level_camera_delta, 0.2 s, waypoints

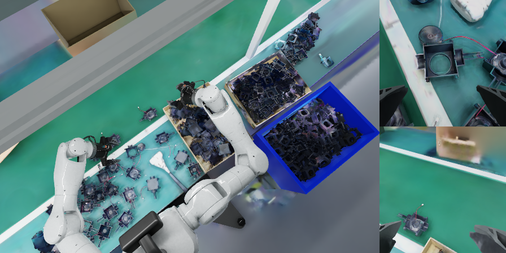R -73 988 454, -72 59 37, 47 1 88, 79. L -378 1172 206, 50 86 9, 17 0 -99, 79. Camera 1260, 0 96 29, 100 0 0

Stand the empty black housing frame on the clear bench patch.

L502501503499502501500
